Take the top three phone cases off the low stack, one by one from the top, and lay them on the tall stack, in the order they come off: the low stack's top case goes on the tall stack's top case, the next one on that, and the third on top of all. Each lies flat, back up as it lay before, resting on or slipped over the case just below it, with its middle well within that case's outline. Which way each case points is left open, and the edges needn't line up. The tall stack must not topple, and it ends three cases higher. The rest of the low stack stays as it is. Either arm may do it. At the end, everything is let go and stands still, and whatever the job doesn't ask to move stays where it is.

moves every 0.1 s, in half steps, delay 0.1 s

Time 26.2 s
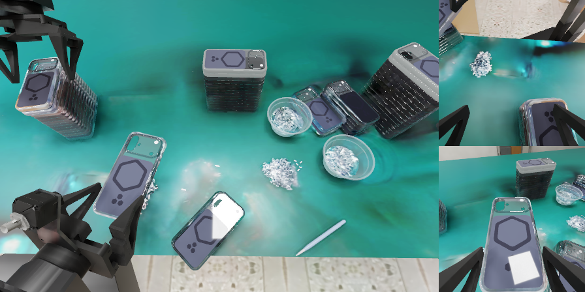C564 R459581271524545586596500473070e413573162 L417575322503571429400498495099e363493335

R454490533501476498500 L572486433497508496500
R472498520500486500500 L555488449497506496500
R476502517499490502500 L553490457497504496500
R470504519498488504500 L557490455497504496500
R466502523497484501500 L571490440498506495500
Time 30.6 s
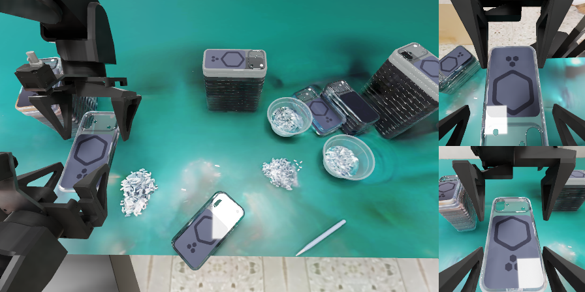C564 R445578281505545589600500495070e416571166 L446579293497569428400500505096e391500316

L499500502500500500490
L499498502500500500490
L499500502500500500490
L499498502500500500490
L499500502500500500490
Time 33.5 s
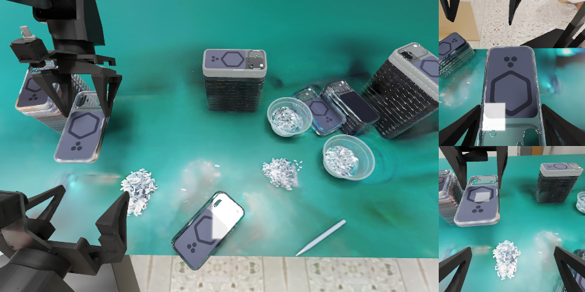C564 R452579270512545589599500487098e415572158 L438580306498570428400500502070e385499322

R542518470500524500500 L445494551498494499500
R529512479500516500500 L460496540
R529512483500516500500 L459498537500496500500
R539516480500522500500 L451498538500496500500
R543524477500526500500 L438498551500492500500
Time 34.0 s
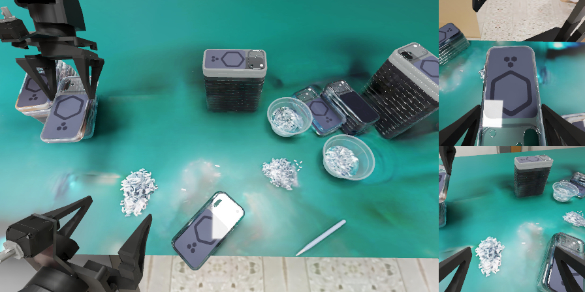C564 R461582265528545585595499469098e412573156 L428580316502569428400501498070e375497328

R525522486499516502500 L451498544502492501500
R523524489500516504500 L453500539501494503500
R537524485501522503500 L451500534499498502500
R540532482499524502500 L440502543500494500500
R525528486499516502500 L450502542502492501500
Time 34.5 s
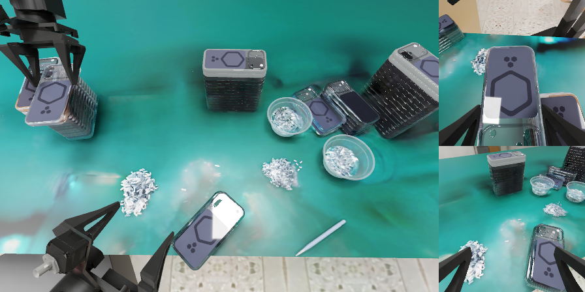C564 R470586261543544579588499453098e409575158 L416580326505569428400501493070e366496334

R526532489498518504500 L450506537499494502500
R536534487499524502500 L449510535499496502500
R539538486501526503500 L441512542499494502500
R538546483498526504500 L439516545501494503500
R536550482498524504500 L452522532500496504500
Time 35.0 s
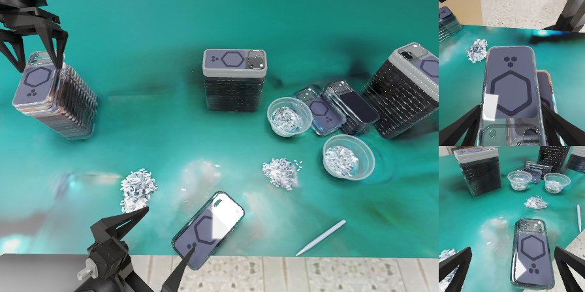C564 R479593258558543569577499437098e406576161 L405580335509569429401502489070e357495337

R530546489498520504500 L468520519
R522530491498514504500 L478512518
R518522496499506502500 L482514513
R518516496501504498500 L485516512
R522520493 L485518508
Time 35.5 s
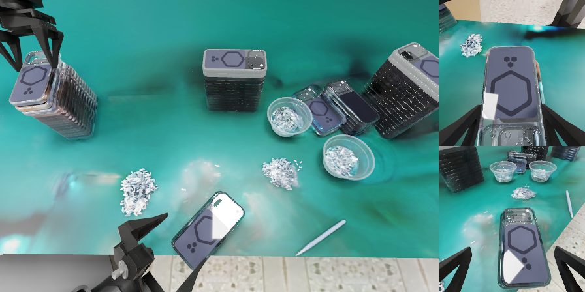C564 R483602256564545562569500428098e404577165 L401583338509569428401501489070e355496337

R521512495 L487516507
R521504497500504500500 L491512504
R521498499 L491510504
R519498503 L494506504
R515502505e520492501 L494506504
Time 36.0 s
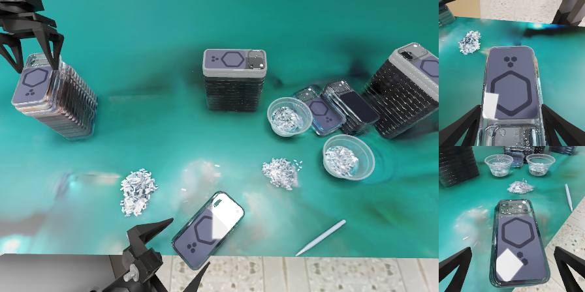C564 R484607254565546561568500427098e404577165 L400585339509569428401501488070e355498337

R515500505e521492499 L494506504
R512492508 L493506501
R517490497 L496504500
R518490496
R517490497
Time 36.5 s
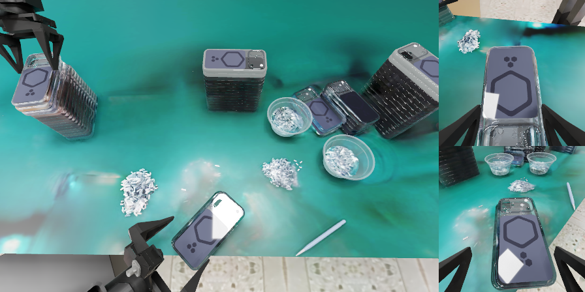C564 R484608255565546560568500427098e406576165 L399585340509569428401500488070e355498337

R516488499
R512490499
R507494499
hold
hold
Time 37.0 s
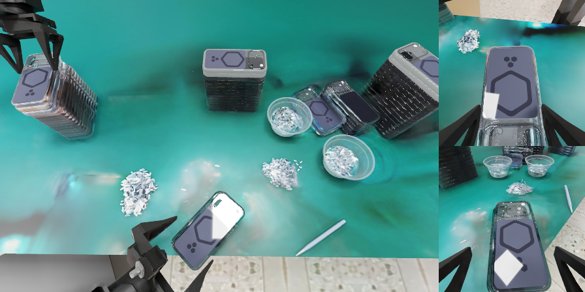C564 R485607255566545560568500426098e407576165 L399585340509569428401500488070e355498337

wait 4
R502502496500494500500
R504504496500486500500
R511510488498492499500
R510512489
R498516499
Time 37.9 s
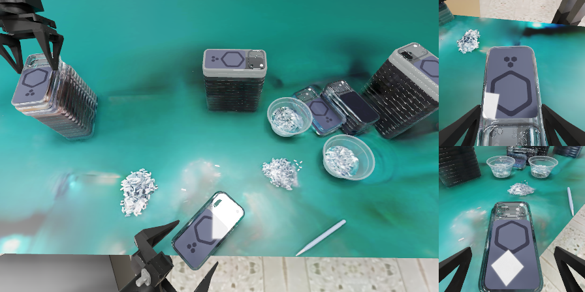C564 R487608254563545564572500430098e409575163 L399585340509569428401500488070e355498337

R496518503
R496514504
R496510507
R496504507
R496502507
